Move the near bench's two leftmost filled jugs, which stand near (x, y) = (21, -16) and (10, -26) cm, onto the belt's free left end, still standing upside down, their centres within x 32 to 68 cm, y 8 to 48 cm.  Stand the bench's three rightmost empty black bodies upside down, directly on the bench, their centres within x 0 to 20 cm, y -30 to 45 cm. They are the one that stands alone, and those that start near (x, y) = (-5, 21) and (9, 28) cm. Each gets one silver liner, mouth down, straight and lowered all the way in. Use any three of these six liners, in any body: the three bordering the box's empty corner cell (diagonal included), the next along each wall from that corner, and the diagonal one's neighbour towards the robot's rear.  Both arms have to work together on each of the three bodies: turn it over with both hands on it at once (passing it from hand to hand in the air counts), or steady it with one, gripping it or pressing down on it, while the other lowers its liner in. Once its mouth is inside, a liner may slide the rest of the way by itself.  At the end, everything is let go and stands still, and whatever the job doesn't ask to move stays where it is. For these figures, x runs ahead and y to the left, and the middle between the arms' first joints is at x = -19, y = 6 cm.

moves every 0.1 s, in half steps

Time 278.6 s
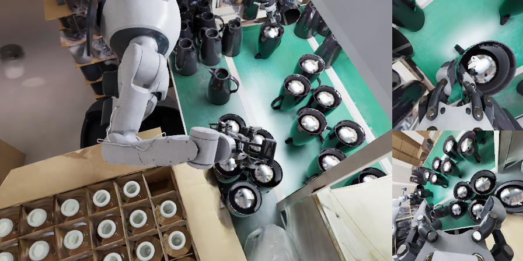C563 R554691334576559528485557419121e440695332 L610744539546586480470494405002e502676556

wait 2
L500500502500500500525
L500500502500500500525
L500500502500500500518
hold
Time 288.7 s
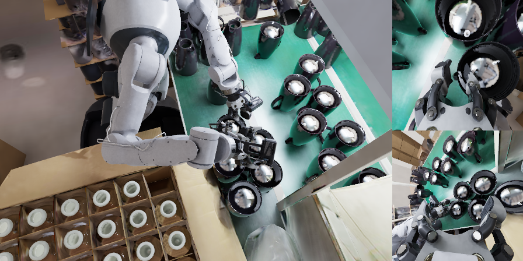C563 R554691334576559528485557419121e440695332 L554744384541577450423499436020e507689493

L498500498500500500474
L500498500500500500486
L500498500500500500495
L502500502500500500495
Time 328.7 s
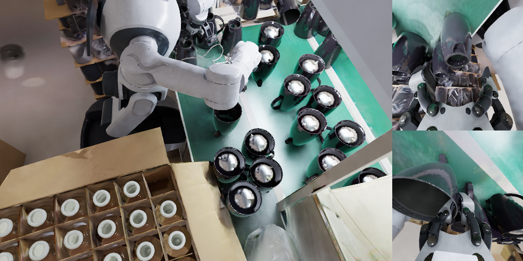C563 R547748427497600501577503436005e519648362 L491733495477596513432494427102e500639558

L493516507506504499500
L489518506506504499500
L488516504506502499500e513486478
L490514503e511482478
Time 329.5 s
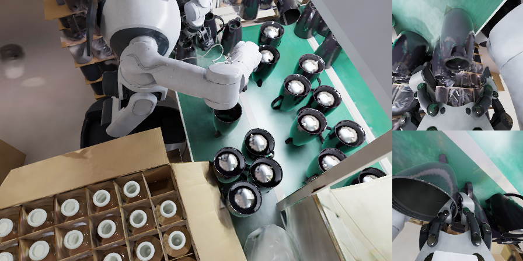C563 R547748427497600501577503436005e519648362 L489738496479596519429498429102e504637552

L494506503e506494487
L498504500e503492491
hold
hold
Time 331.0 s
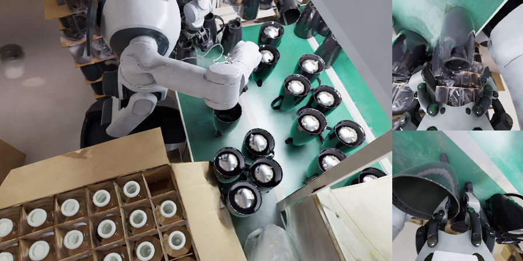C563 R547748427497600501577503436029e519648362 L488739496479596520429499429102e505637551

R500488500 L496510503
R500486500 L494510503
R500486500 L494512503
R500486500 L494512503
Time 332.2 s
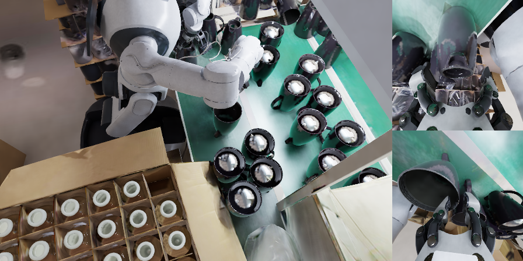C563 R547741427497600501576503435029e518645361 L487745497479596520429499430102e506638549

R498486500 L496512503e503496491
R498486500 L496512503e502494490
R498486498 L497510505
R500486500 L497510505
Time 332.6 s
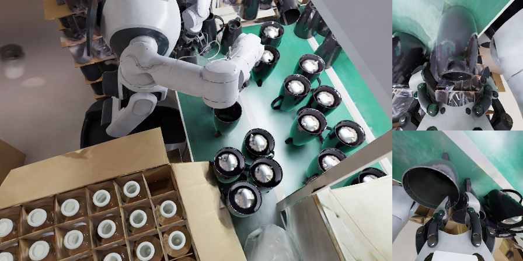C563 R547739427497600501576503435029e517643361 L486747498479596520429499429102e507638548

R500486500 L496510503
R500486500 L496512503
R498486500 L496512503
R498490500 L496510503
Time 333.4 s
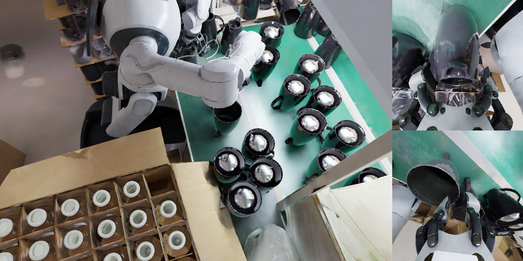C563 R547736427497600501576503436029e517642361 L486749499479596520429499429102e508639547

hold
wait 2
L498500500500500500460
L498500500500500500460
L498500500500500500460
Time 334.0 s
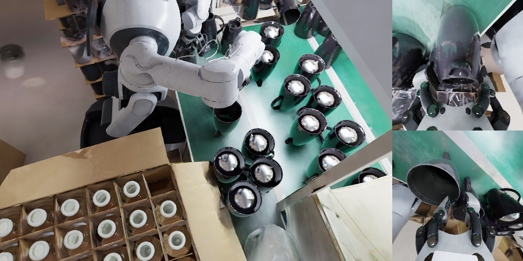C563 R547736427497600501576503436029e517642360 L486749499479596520429499429091e508639547

L500500500500500500460
L500500500500500500460
L501472492498498500490
L501444482496498501490
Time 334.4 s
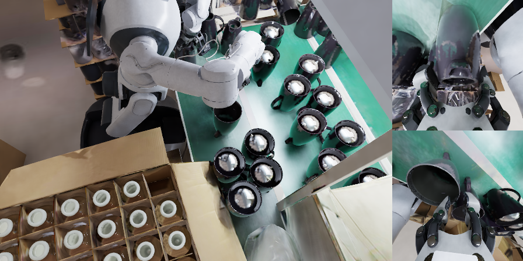C563 R547736427497600501577503436029e517642360 L485746498478596520430498429091e507637548

L509428476494498499490
L508454485
R500492498511504506500 L524460484484494502490
R499482496522508513500 L536452483473488508490
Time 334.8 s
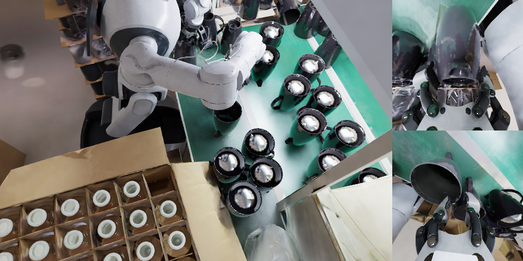C563 R546735427494600506576509436029e516643358 L487736494475596511432490428091e501632553

R505488493518510510500 L538462486480488503490
R507488491518510511500 L537470490480488503490
R501484494524510515500 L540468486473486508490
R507480491529514516500 L553464486467480507490
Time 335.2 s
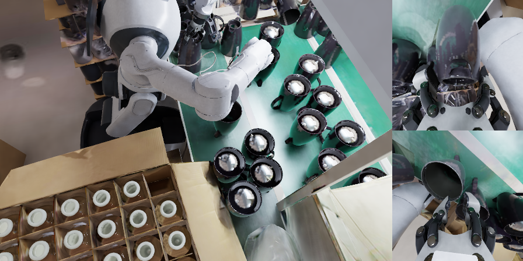C563 R546731427485596522570526434029e512646351 L495729491470595491439474425091e492633564

R505480491529514518500 L551464486467480507490
R507480491527514518500 L547466489467480509490
R507480491527514516500 L547468489467482509490
R507480493527514516500 L547468489467482511490
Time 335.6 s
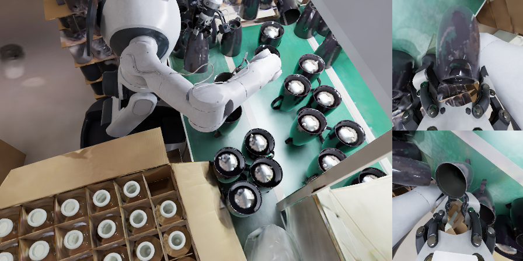C563 R546727426477589540562545436029e508650345 L502723488467589468449455426091e485638572

R507482491529514518500 L547468489467482511490e478538526
R509482493529514518500 L547468489469482509490e481538523
R509484493527514518500 L545468487467482509490
R509484495527514518500 L543468488467482509490
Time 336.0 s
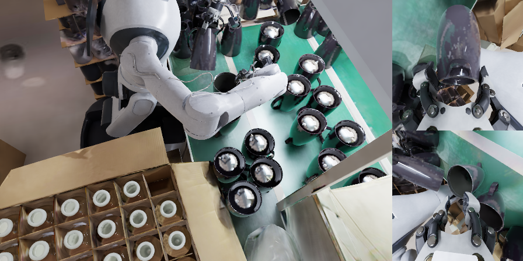C563 R547721426470573562548567444029e505655341 L512716485466574442463433435091e481645576

R509484493527514518500 L545470489467482511490
R509484493527514518500 L545468489467482509490
R511484494527512518500 L545470491467482509490
R512484496527512518500 L545468491467482509490
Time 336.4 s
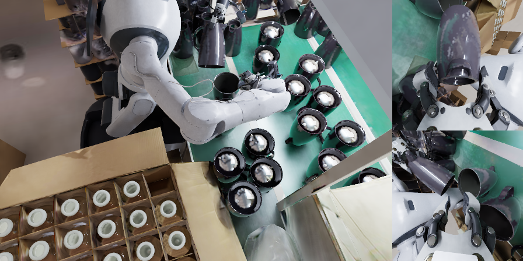C563 R548716426468557576536581455029e503659339 L519710482469558425474419448091e480648577

R512486498527514516500 L547468491467482511490
R512486500527514518500 L547468489467482511490
R512486500527512518500 L547470489469482509490
R514488500527512518506 L547468489469484509490
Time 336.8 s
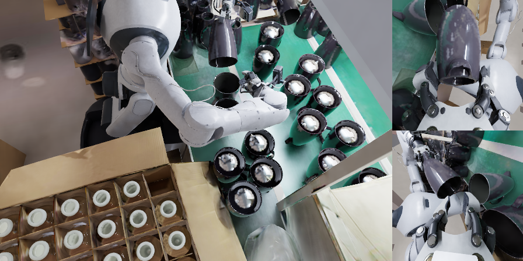C563 R551711427469533589521594472030e503664339 L529702480477534409487406468091e481653577

R512488502527512518506 L547466489467484509490
R511490506523510517500 L545468489469486509490e510534497
R509492509518508513500 L537474490475486508490e508532497
R507494509516506512500 L531476491479490505490
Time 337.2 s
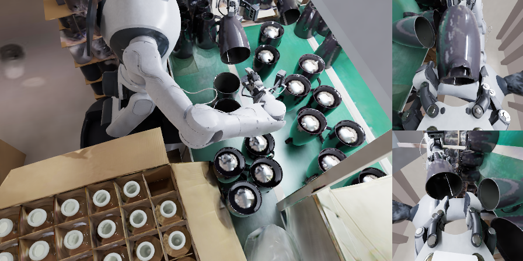C563 R553707428473515595509599487035e503667339 L537695477485514402495401487091e483658576

R505500503509504507500 L518488495488494504490
R501502510507504505500 L516490498492496503490
R502498516509504507500 L516486496490496501490
R499498518509502507500 L516486496490496501490
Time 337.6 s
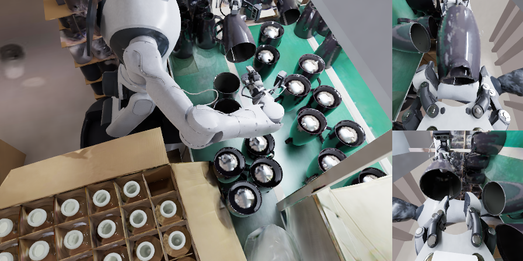C563 R554706430475507597505600494035e503669340 L541693477488507401498400494091e484660576

R498500516507502505500 L512488496490496501490
R500498514505502503500 L512490498492496501490
R498500512505502503500 L512492498494496501490
R498498512505502505500 L512490496494496501490
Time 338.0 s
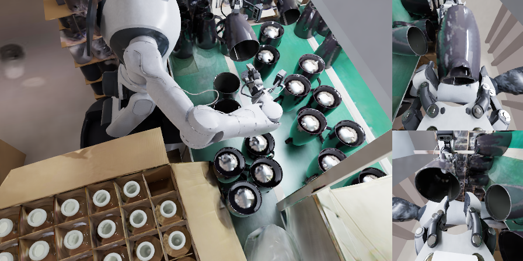C563 R554705432477503597502600498035e504670340 L542692476490502400499400498091e485661575

R498500512505502505500 L512488496492496501490
R500500510 L510492497494498501490
R499502506 L506496499
R498502502
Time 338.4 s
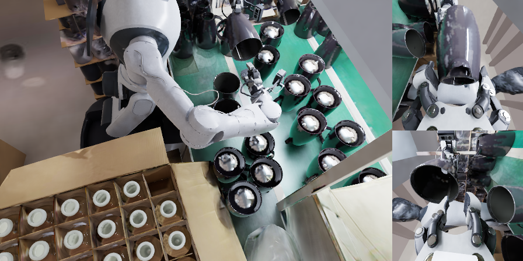C563 R554705433477501597501600499035e504671340 L544691476492499400500400501091e485661575

R498504502
R500504502
hold
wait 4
R494500525
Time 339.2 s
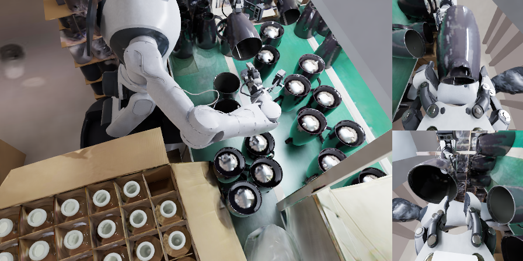C563 R554705434478501598501600499035e504671341 L544690476492499400500400501091e485661575

R487500550
R478498566
R480500566
R483498551
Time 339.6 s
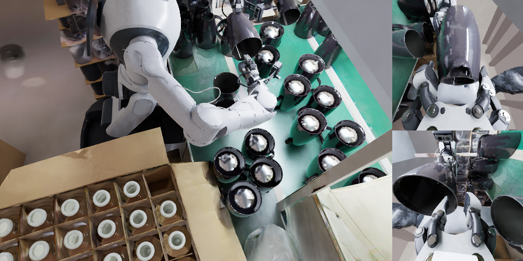C563 R551705446478501598501600500035e506671343 L544690476492499400500400501091e485661575

R486500539
R491500520500498500464
R493500507500498500464
R496500501500500500477
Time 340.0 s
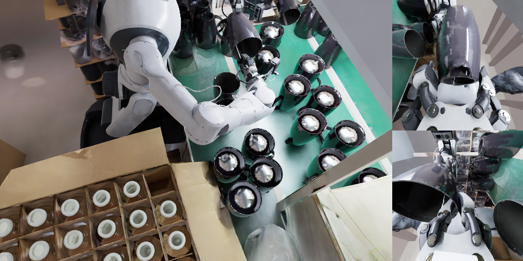C563 R550705449478500597501600500006e508671344 L544690476492499400500400501091e485661575

R498500500500500500494
R498500500500498500494
R498500500500498500494
L500500500500500500514
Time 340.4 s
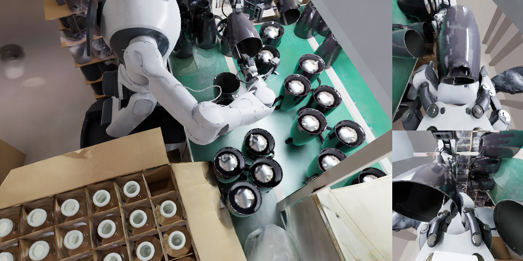C563 R550705449477500597501600500006e508671344 L544690476492499400500400501091e485661575

L500500500500500500513
L500500500500500500512
hold
hold
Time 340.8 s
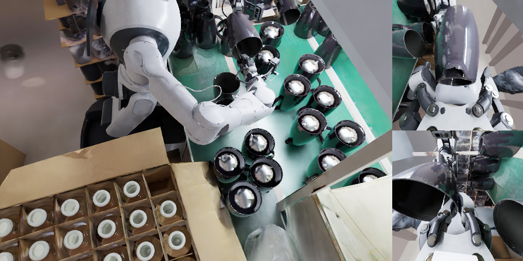C563 R550705449477501597501600499006e508671344 L544690476492499400500400501103e485661575

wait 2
R503508481489496492495 L494502529
R505518465475490483495 L486502557
R505522479468488478495 L489502574
R501520504468488478495e509480507 L487500573
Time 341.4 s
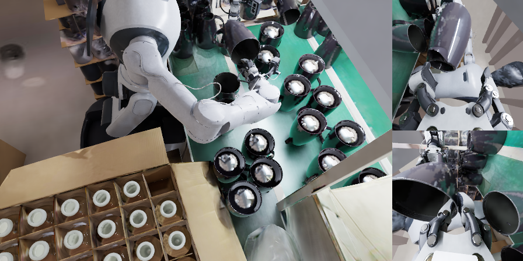C563 R550709445472517594510598486006e508668344 L542690484491498400500400502103e481661577

R493514521468486478495e514480512 L492502544
R490512526470486478495 L500502516
R491512524470486478495
R489514522470484478495
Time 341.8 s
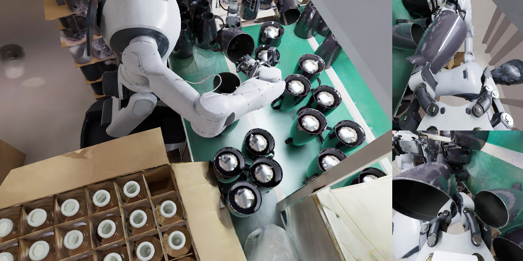C563 R548714450467545583528589463006e511662348 L541690490492499400500400501103e478661579

R491514522470484478495
R491514524470484478495
R491514524470484478495
R489514522468484478495
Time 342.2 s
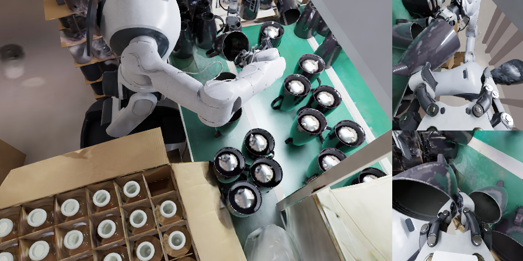C563 R546718453467567567545573449006e516656354 L541690490492499400500400501103e478661579

R489516522468486478495
R489516522470484478495e520476539
R489516522470484478495e521478545
R489516524470484478495
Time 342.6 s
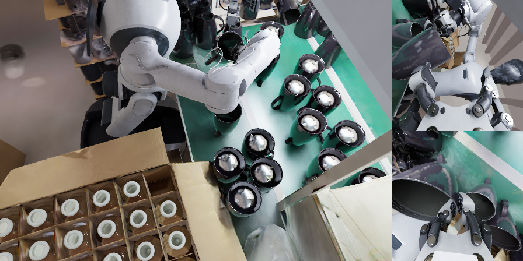C563 R545722457473584547560553440006e520650362 L541690490492499400500400501103e478661579

R489520524468484478495
R489524522468484478495
R489528522468484478495
R489532522468484478495
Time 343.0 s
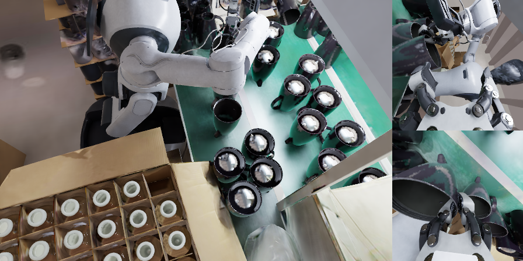C563 R543726460482594528571532437006e523645373 L541690490492499400500400501103e478661579

R489542522468484478495
R491550522468484478495e515502585
R494556517475488483495e512516569
R492552515485492492495
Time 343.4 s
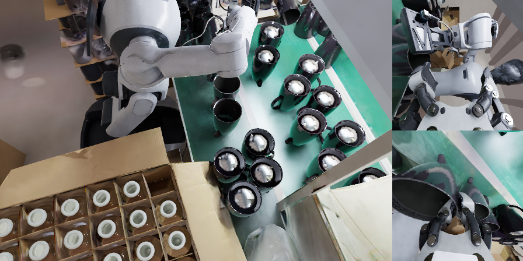C563 R541737464494600506580508441006e526644389 L541690490492499400500400501103e478661579

R497546509489494494495
R501530506493496495495
R500524502
R504522499
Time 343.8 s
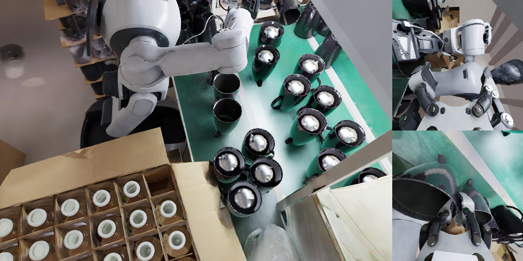C563 R541743465496600502582504443006e526646394 L541690490492499400500400501103e478661579

R504524497
R504520499
R504516499
R504514499
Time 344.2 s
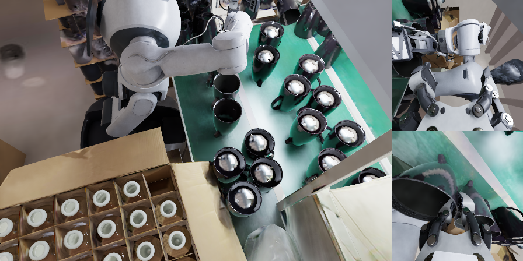C563 R541746466496600501582504443006e527648395 L541690490492499400500400501103e478661579

R504514497
R502514498
R504512499
R504508499
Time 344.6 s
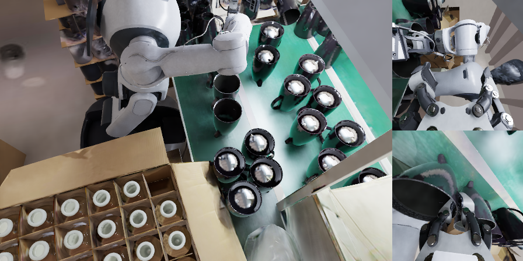C563 R541748465496600501582504443005e527649395 L541690490492499400500400501103e478661579

R504504499
R504502497
R504502497
R504502499
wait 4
R500500500500500500521
R500500500500500500521
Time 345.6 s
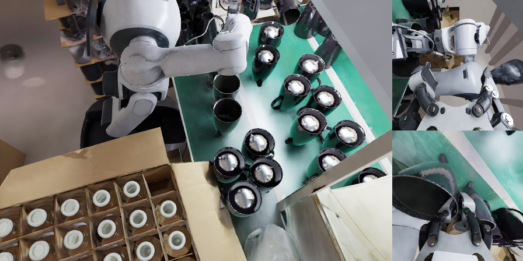C563 R541748465497600501582504443015e527650395 L541690490492499400500400501103e478661579

R500500500500500500517
hold
hold
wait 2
R499452496
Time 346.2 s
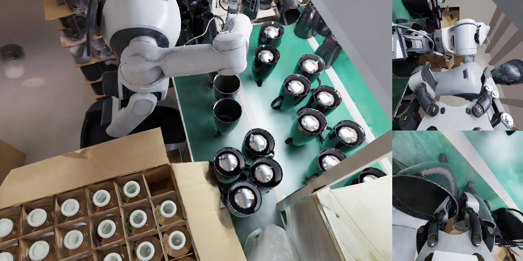C563 R541747465496600501582504443025e527649394 L541690490492499400500400501103e478661579

R499406494
R499396466510512499500
R492418434516520500500
R490450417519522503500e473500362
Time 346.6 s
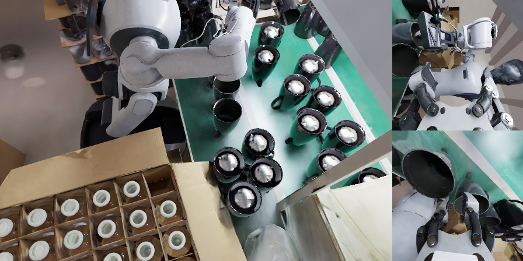C563 R540731457496600508577508437025e523641380 L541690490492499400500400501103e478661579

R488470423518522501500e469518371
R485484427517522504500
R485484429517520504500
R489482427519520503500
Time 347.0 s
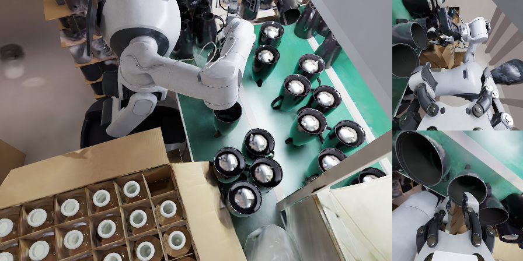C563 R538728445496598519568516429025e517644360 L541690490492499400500400501103e478661579

R487484427517522504500
R487484427517522504500
R487482429517522504500
R489482429516522502500e412542414
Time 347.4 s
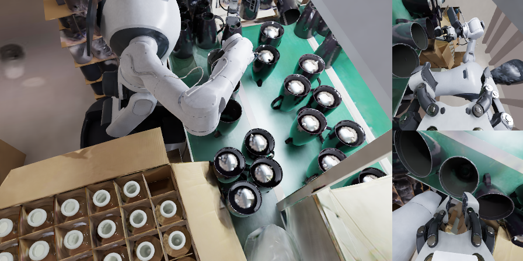C563 R535724429498595532556527422025e501649340 L541690490492499400500400501103e478661579

R487482429518522501500e403548421
R485484429519522503500
R487486429517522504500
R488484431516524502500
